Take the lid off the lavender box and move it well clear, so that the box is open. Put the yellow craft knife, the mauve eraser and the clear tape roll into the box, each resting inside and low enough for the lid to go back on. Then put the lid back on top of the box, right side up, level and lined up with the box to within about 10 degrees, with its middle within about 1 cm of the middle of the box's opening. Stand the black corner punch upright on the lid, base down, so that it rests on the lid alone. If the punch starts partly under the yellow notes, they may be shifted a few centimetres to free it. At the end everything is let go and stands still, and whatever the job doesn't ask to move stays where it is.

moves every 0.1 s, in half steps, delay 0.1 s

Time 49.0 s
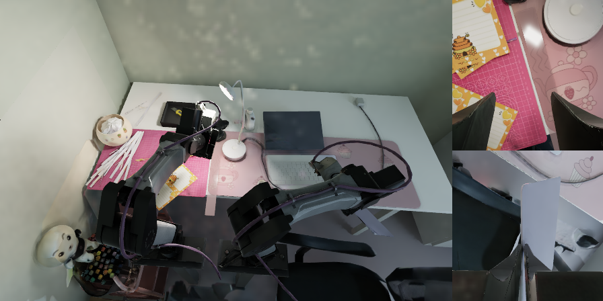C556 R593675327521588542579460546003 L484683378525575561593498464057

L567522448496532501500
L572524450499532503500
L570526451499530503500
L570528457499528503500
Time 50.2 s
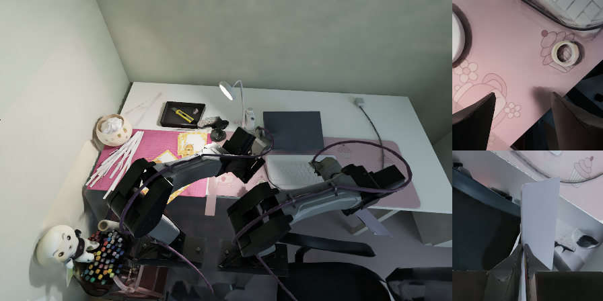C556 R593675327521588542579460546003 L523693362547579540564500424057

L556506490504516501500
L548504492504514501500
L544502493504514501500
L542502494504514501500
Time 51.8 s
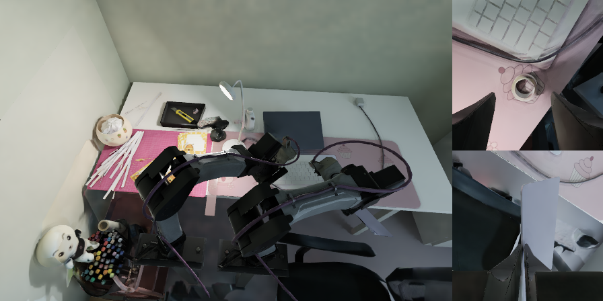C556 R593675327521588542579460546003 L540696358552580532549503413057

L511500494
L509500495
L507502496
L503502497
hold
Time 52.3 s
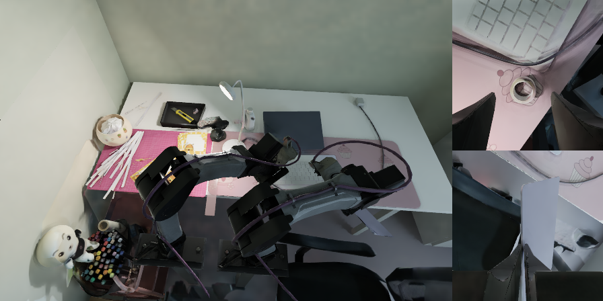C556 R593675327521588542579460546003 L541696358553579532549503413057

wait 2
L498516501497500503500
L498528501496500506500
L496542501493500511500
L495542504493500511500
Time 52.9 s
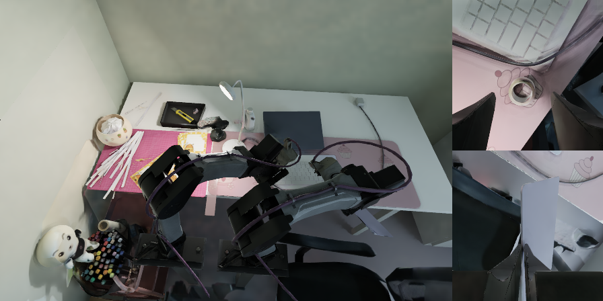C556 R593675327521588542579460546003 L541699358551581530548502412057

L497536505492500509500
L501516508
L500508506497500503500
L497506505
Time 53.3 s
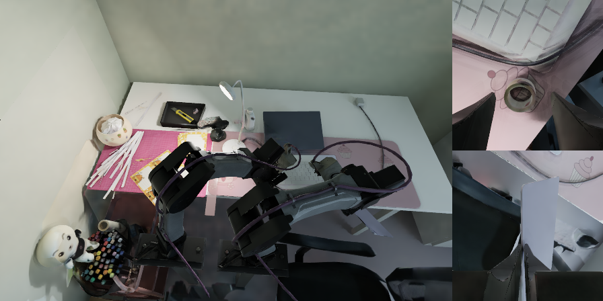C556 R593675327521588542579460546003 L540706357546584527548502412057

L497512503497498503500
L494516502495498504500
L495512504
L495510504497498503500
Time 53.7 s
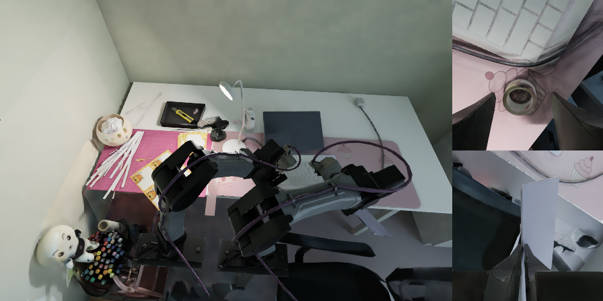C556 R593675327521588542579460546003 L540708357545586526547502412057

L495510504
L495510504496498501500
L497506503
L497502503
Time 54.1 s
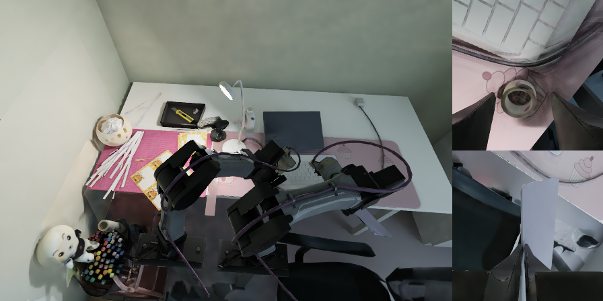C556 R593675327521588542579460546003 L539710357543587525547501412057

L497498505
L497498505
L499498504
hold
L499498503498498501460
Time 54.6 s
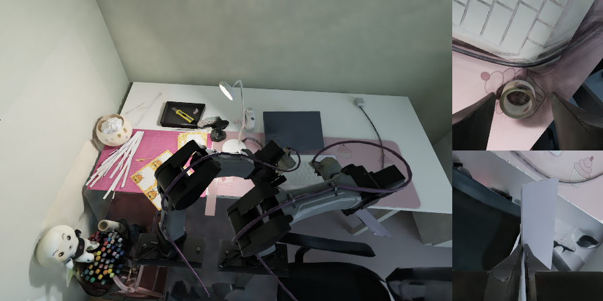C556 R593675327521588542579460546003 L539710356543587524547501412057

L499498504500498500460
L497498503500498500460
L496500501498498501467
L496500501498498501467
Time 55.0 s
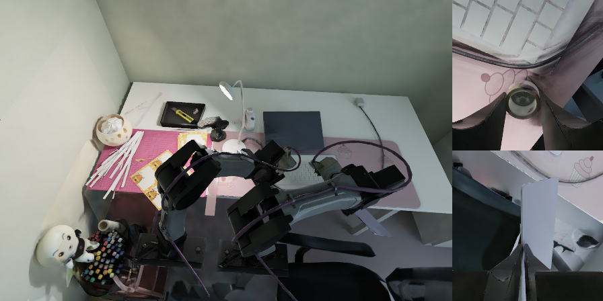C556 R593675327521588542579460546003 L540710357544587524547501412033

L496500501500500500467
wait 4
L503484501503500497490
L505466503506500494490
L509438508512500485490
L512408511516500480490
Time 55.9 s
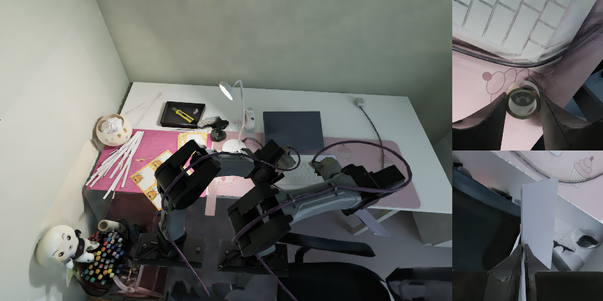C556 R593675327521588542579460546003 L539709357544586524547501412033

L512400511518500477490
L489408512516494480490
L465418514513490483490
L435444514509484490490
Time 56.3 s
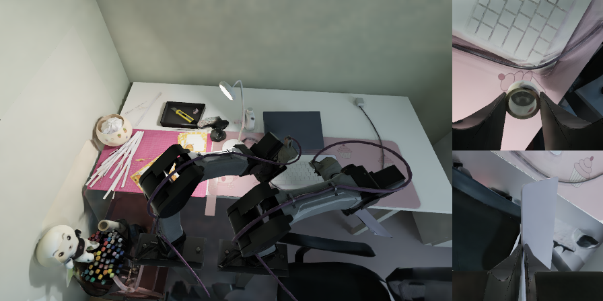C556 R593675327521588542579460546003 L541695360553578532549503413033

L415474510503480497490
L405498505499478503490
L432506498497484503490
L432504500499484503490
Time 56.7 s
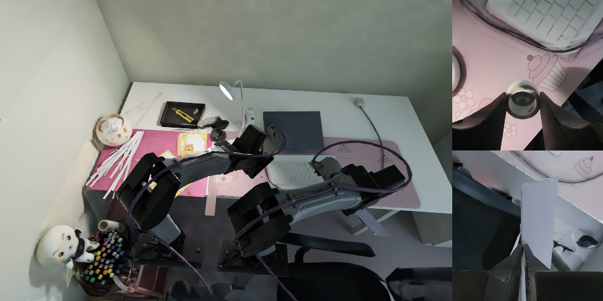C556 R593675327521588542579460546003 L529689364552576540558503419033

L425502502499482503490
L407504506499478503490
L427502502499484503490
L429502501499484503490
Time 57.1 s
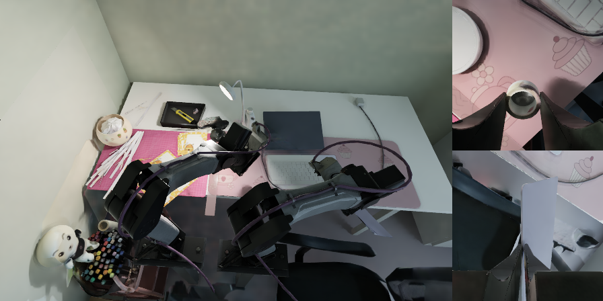C556 R593675327521588542579460546003 L517689366547576545567503426033

L425506502499484503490
L411506505499482503490
L434506499499490503490
L437506502499490503490
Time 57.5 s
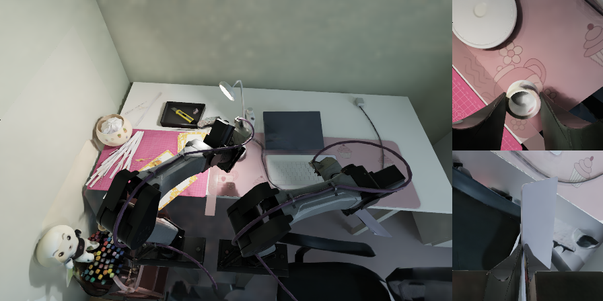C556 R593675327521588542579460546003 L505689370541577550575503434033

L433508508497490503490
L420510512497486503490
L420508521497486503490
L426508523499488503490
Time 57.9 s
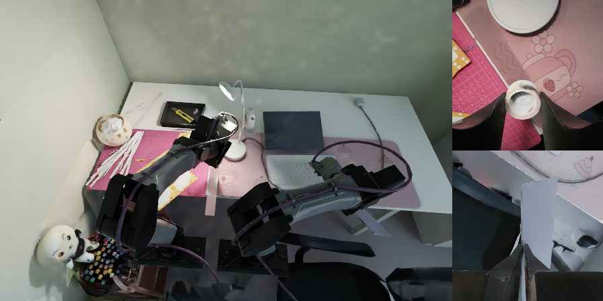C556 R593675327521588542579460546003 L493689374535578553582503442033

L433506527499490503490
R489498506500496500498 L438506536499492503490
R479498512500490500498 L442504547499492503490
R473496513502488499498 L448496552501494502490
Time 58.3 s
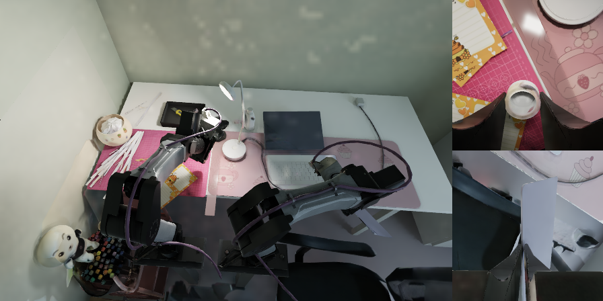C556 R593675327521588542579460546003 L480691379528579554587502451033

R454496526501478497498 L452494558501494504490
R436498536500470500498 L454494564501494502490
R429498539501466502498 L458498563501494502490
R429498539503466501498 L459498565501494502490
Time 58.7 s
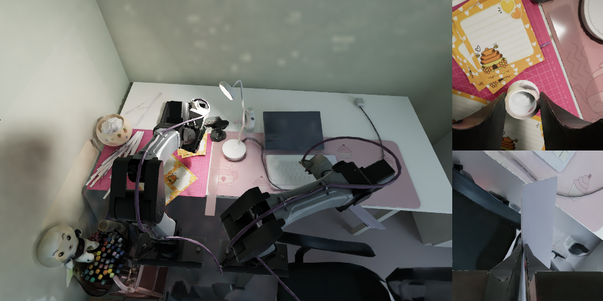C556 R586674330517588543573459555003 L471691390524580556590503457033

R428500542503464501498 L462498568501496502490
R428500542503464501498 L462498570501496502490
R427500540501464504498 L462500570501496502490
R424500538501464504498 L461500570501494502490
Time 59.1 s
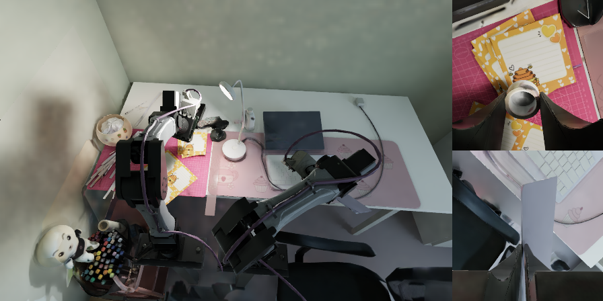C556 R576673337509588546562459567003 L464691402520580557593503462033

R426500538501464504498 L462500570501494502490
R424500538501464504498 L461500570501494502490
R424502538501464504498 L461502572499494503490
R426502536501466504498 L461502570499494503490
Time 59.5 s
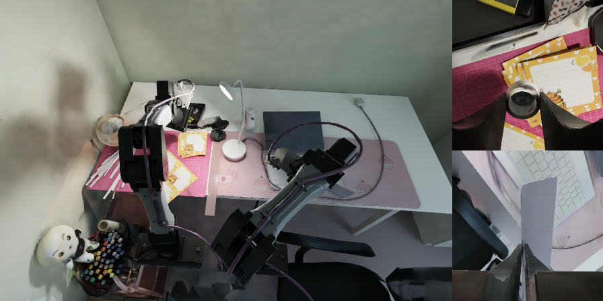C556 R565672343500588547547459578003 L457692414517580558594503467033

R425502534501468504498 L461504570499494503490
R425502534499468504498 L459502571501492502490
R426502531499470504498 L459502571501492502490
R433502527497472505498 L457504572499492503490
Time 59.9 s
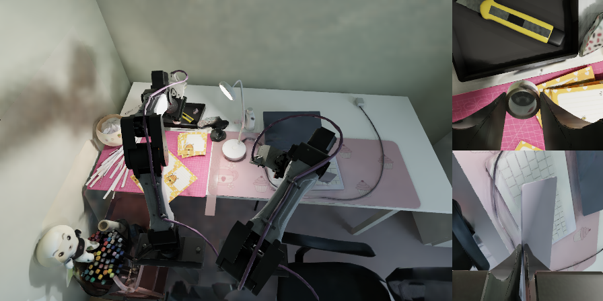C556 R553671350491588547530458586003 L450692426515580558596503471033

R437500526497474505498 L457506572499490503490
R445498525499478503498 L459508567499490503490
R457496523499484503498 L466522554495490504490
R468494519499488503498 L469536546492490503490
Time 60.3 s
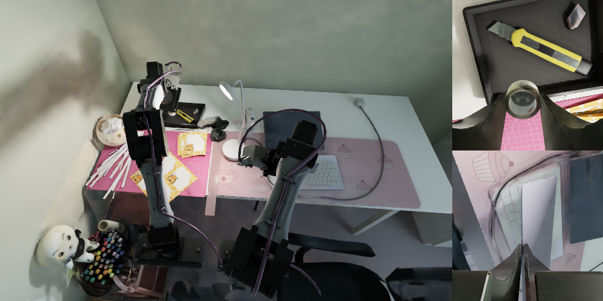C556 R543671354483588543516459590003 L444693438513581558597503475033

R484492514 L480552528490492501490
R494490513 L487560511488494502490
R497486510 L492556501488496502490
R497486510 L494544500490496501490
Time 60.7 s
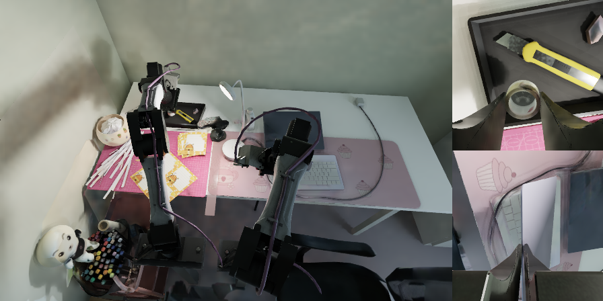C556 R540672355480589541512460591003 L442700443512583554597501476033

R497486510 L496534499492496503490
R497486510 L496528499494496502490
R498492507 L496526499494496502490
R499496503 L496526499494496502490
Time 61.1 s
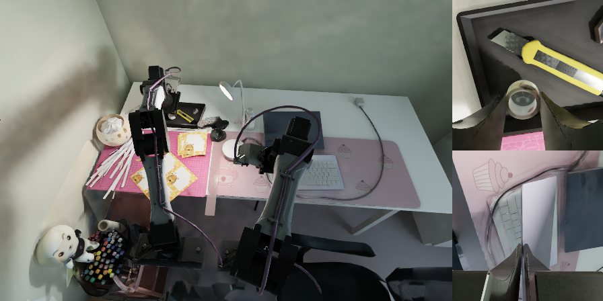C556 R540671356480588542512459591003 L441705442512585551597500477033

L496526499494496502490
L495526497494496502490
L495526497494496502490
L495520497495498504490
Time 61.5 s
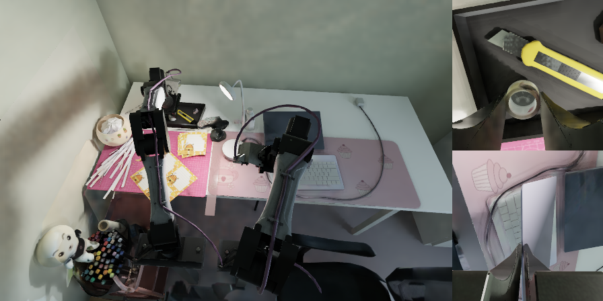C556 R540670356480588543513459590002 L441708442512586550597499477033

L495516497495498504490
L496510499
L496508499
L496510499
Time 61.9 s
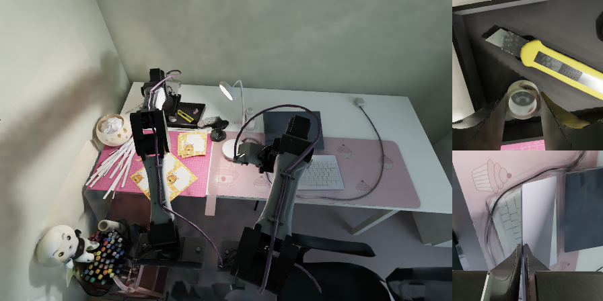C556 R540670356480588543513459590002 L441709442513586549597499477033

L496512499
L497510499499498503514
L499506498498498501510
L501502497500498500508
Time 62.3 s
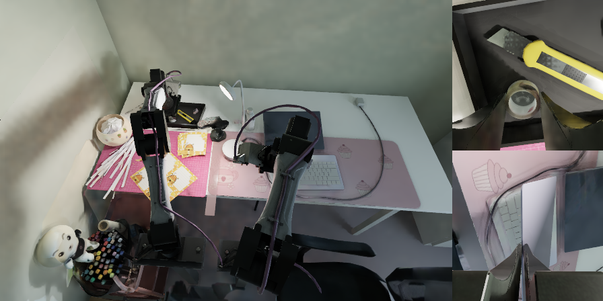C556 R540670356480588543513459590002 L441710442511587548597500477039

hold
hold
hold
L503504497
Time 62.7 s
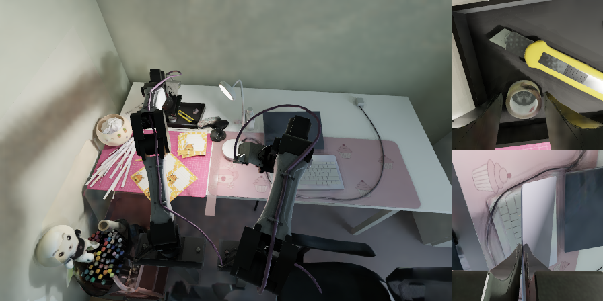C556 R540670356480588543513459590002 L441710442511587549598500478043

L503502497
hold
hold
L502496499
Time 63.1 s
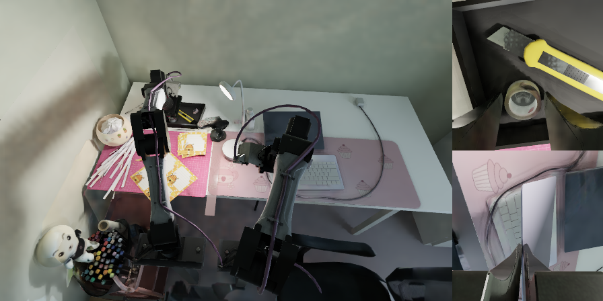C556 R540670356480588543513459590002 L441710442511587548598500478043

L502496499
hold
hold
hold
hold
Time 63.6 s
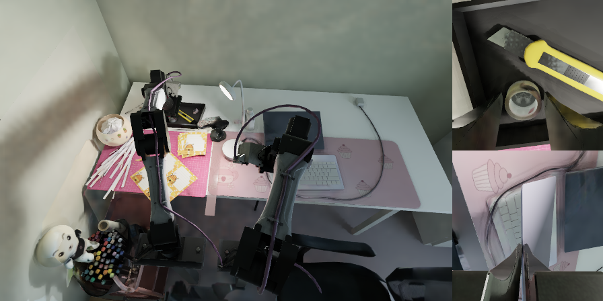C556 R540670356480588543513459590002 L441711442511587549598500478043

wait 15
L499484503503500501500
L499470504505500503500
R488502502502500499498 L499440509511500502500
R475502502 L496412514520500504500
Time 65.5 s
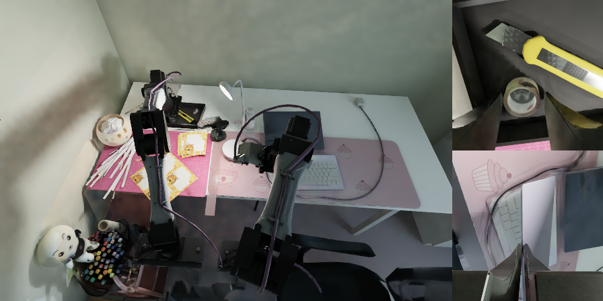C556 R540670356480588542512459591002 L441710441511587548598500478043

R475502502504502501498 L495412516520500504500
R460504499506504500498 L487412513522502501500
R438510498507504502498 L481420506522504501500
R428520493503506503498 L475428502521504499500
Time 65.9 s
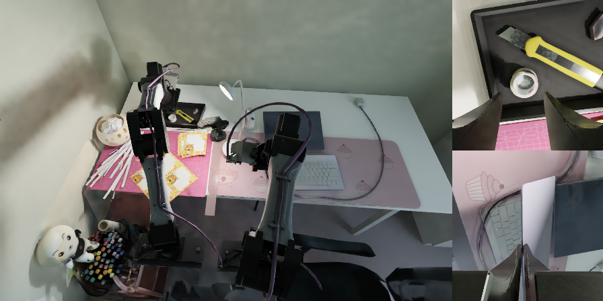C556 R533668359479586546507455589002 L441698441510584554598502479043

R429526490499510504498 L461428492522506497511
R431528490499512504498 L452428483523510494511
R432526492501514502498 L447430476523512492506
R459524491499516503498 L464444487519512494500
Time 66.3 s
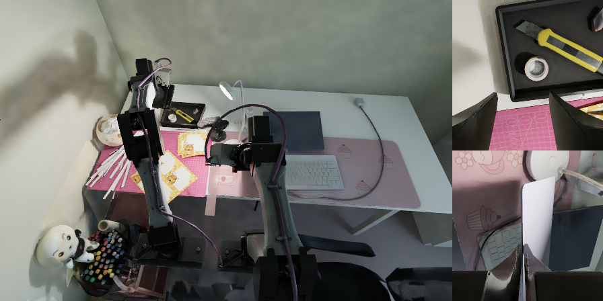C556 R517669360475584549503450587002 L435688438511579560598503479053

R461524492500518500498 L468446488521514493508
R452524495502516499498 L469446483521518493508
R435526497504512501498 L459440474523518492505
R465528495500514500498 L465444484521514495500
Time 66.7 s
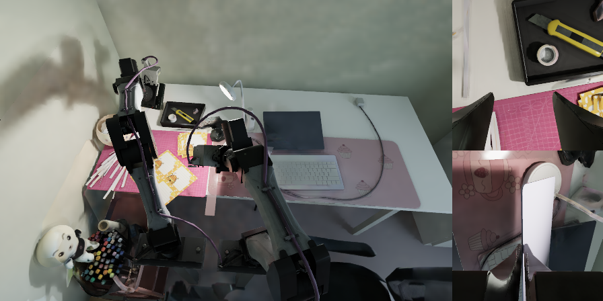C556 R505669360473581552503447585002 L428682433516574565597501476061

R467532496499516496498 L467442484523516494509
R456530502501514497498 L468440481523518494508
R438530504504510499498 L459436474525518492505
R467528503501514497498 L468448481521514495500
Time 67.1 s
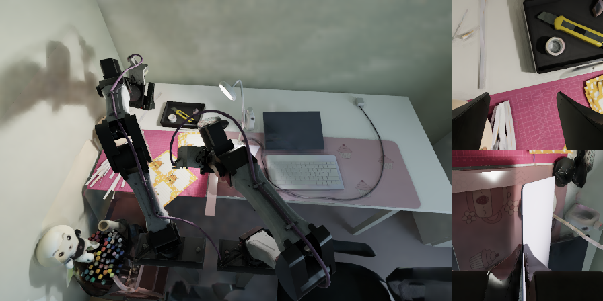C556 R493670361471579554502444583002 L421674428520568570596500472069

R467526509503514497498 L471446478521516495508
R458522519509512497498 L471444476521518493507
R446522522510508499498 L465442472523520492500
R450520532512510498498 L459434478525518494505
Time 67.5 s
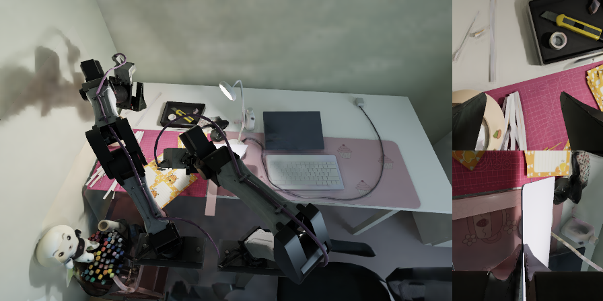C556 R483673363471578556502442581002 L414668422526563573595497469076

R449516543516510499498 L463426485527518497505
R455510541517508501498 L475422496528516501500
R460506550520508502498 L482434502526514502500
R459504560522506503498 L486446503522512501500
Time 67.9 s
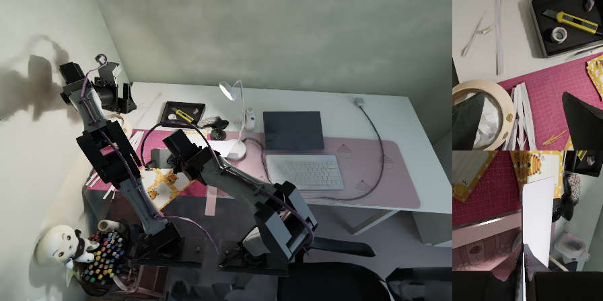C556 R472677368471574561502437577002 L408663417531558576594495465081

R465506558519506500498 L489450504520512502500
R468510562520504497498 L490454508518510502500
R467506570523502499498 L491462511516508503500
R471506571522502497498 L493468511514506504500
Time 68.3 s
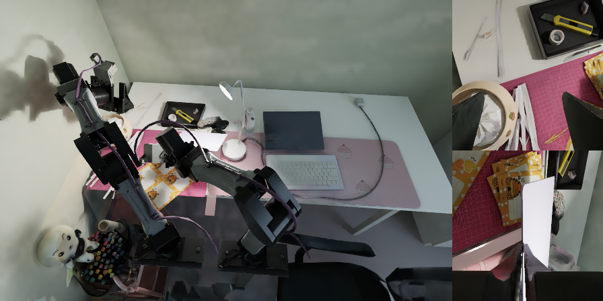C556 R464679378469566568505430571002 L407660416533555577593495463081

R476510572521502495498 L493472511512506504500
R475510576524502496498 L493472511512504504500
R481510576522502497498 L492476509511504502500
R484512577521502495498 L494488506506502500500
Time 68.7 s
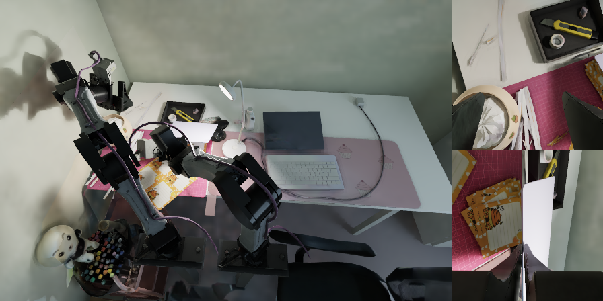C556 R456682389466558574504422563002 L407658417534553578592498461081

R481512580524502496498 L496492506
R480510577522502497498 L497498505
R481514576521504495498 L499506503
R481514580522504497498 L499508503
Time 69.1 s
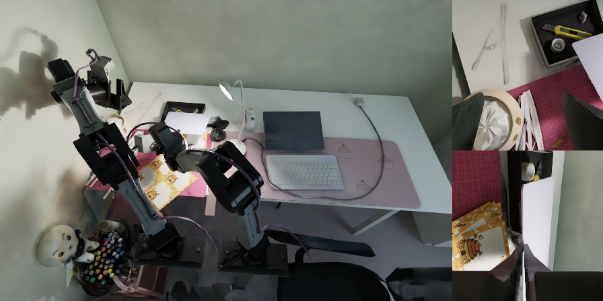C556 R449685400464549579503416554002 L407655418535550579592499460081

R482512578522504497498 L499508503
R486516577522504497498 L499508503
R483516580522504497498 L498508501
R486516572520504495498 L498508501
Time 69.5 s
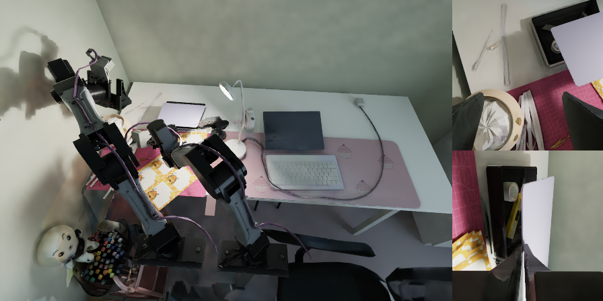C556 R443688412462539584504410543002 L407655418535550579592499460081

R496524563515504495498 L500508500
R502526556512504498498 L500508500
R507522546510504499498 L498508501
R511526539506502498498 L500508500
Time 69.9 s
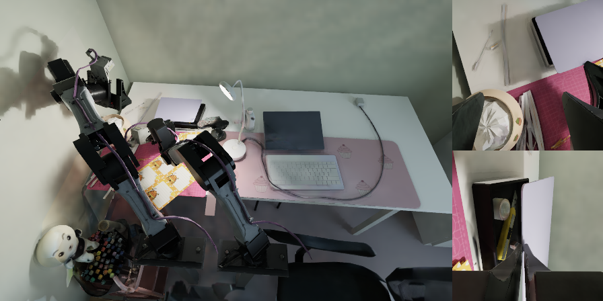C556 R439692421463533587503407537002 L407655418535550579592499460081

R510524530 L500508500
R512520528 L500506500
R510518524 L500506500
R510516522 L500506500
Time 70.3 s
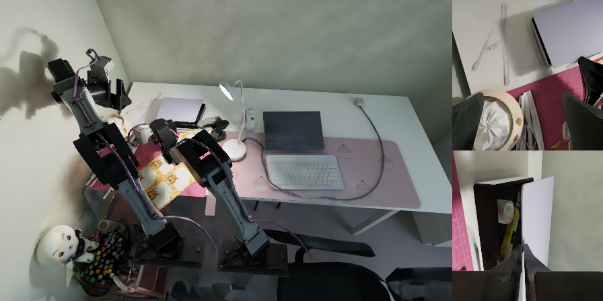C556 R440697424464532587502407536002 L407656418535550579592499460081

R508510518
R510510518
R511510520
R512514521
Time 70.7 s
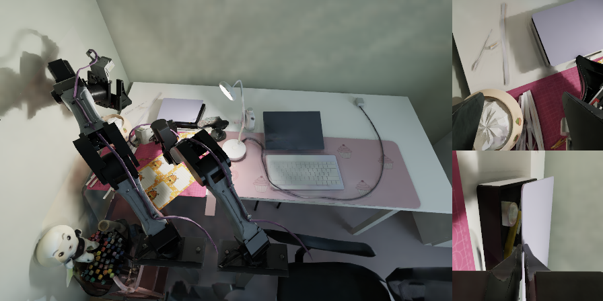C556 R439698426463532587502407535002 L407656418535550579592499460081

R511514520
R511510515
R510502511
R510498511
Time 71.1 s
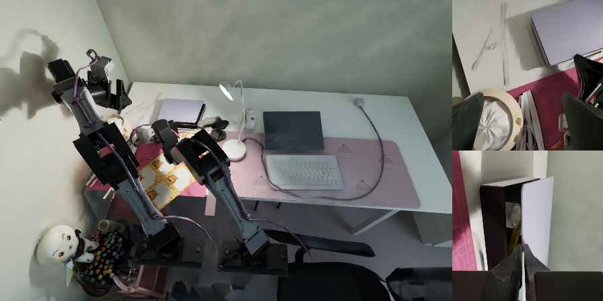C556 R440700427463533587502407536002 L407656418535550579592499460081

R510498511
R510498511
R510502509
R506504504
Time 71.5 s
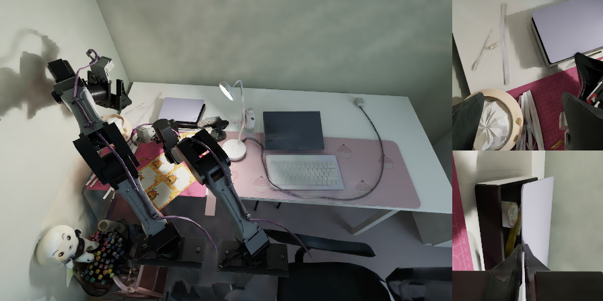C556 R441700428464531588503406535002 L407656418535550579592499460081

R501504502
hold
hold
hold
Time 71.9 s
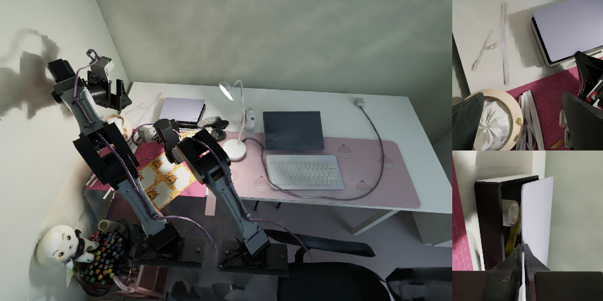C556 R441700428464531588503406535002 L407656418535550579592499460081

hold
R500506500
R499512498
R501518497
R501522497
R501520496
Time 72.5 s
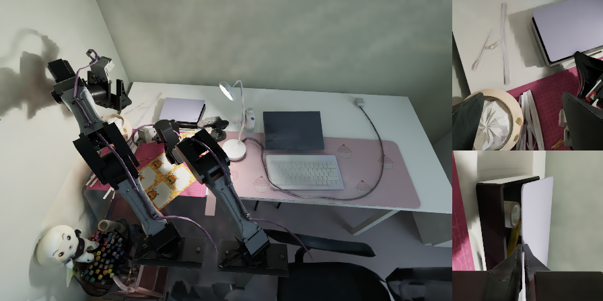C556 R441701428464531588503406534002 L407656418535551579592499460081

R503522495
R503522495
R503518495
R503516495
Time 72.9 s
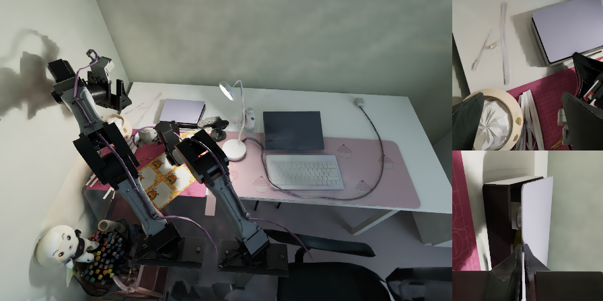C556 R441703428463530588504406534002 L407656418535551579592499460081

R503510495
R503508495
R503508495
R503508495
R503508495
R503508495
R503508495
R503508495497500499518
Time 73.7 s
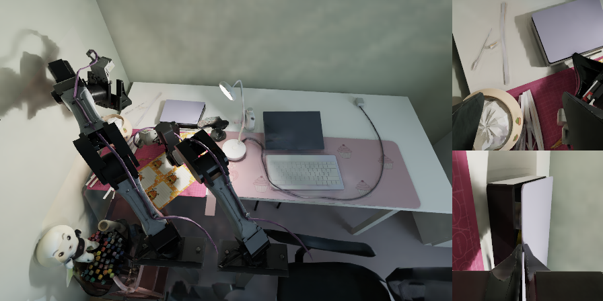C556 R441704428464530588503406534002 L407656418535551579592499460081

R503508495497500499518
R503508495497500499513
R503506495
R503506495
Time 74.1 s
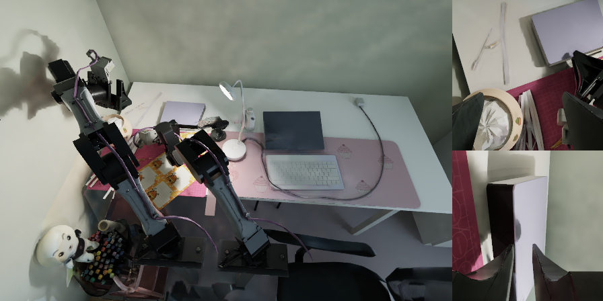C556 R441704428464530588503406534019 L407656418535551579592499460081

R501506497
R501502497
hold
hold
